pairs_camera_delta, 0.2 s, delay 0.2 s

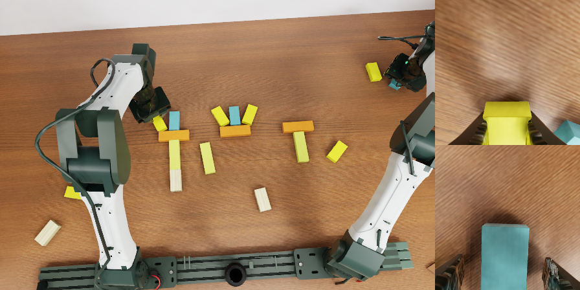R 563 -205 884, 23 3 97, 81 56 -20, 58. L -185 -83 853, 2 35 93, 87 -46 15, 28. Camera 787, -1 -33 -94

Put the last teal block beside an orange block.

R: position x=+3 y=-9 z=-13 rotation rx=+1.4 ry=+1.4 rz=+0.8 grip=-40 | L: position x=-1 y=-11 z=-11 rotation rx=+2.2 ry=+0.0 rz=+0.0 grip=+11
